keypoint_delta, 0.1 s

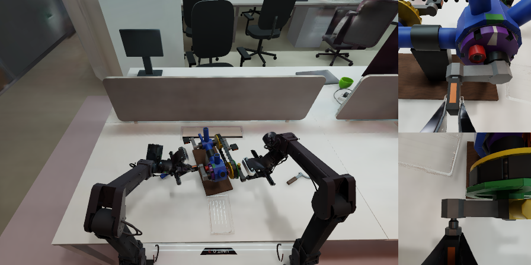R 229 760 427, -50 86 -12, -29 -3 96, 11. L -34 754 466, 84 49 24, 29 -2 -96, 11. Camera 890, 0 74 67, 100 0 0

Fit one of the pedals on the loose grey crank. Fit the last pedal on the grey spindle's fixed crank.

R497500499496498510502499488 L500500500497500510503500490
